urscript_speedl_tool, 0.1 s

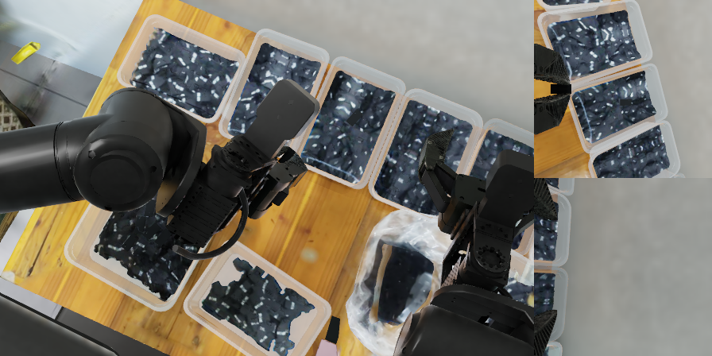R 286 830 214, 30 55 77, 94 -3 -35, 95. L 26 850 194, 33 87 37, 75 -1 -66, 11. Camera 960, 0 98 19, 100 0 0

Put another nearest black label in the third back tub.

speedl(in_tool([0.000, 0.000, 0.000, 0.00, 0.00, 0.00]), a=5) # right
rq_move(0) # right
speedl(in_tool([0.124, 0.060, 0.084, -0.04, 0.09, 0.02]), a=5) # left
rq_move(236) # left
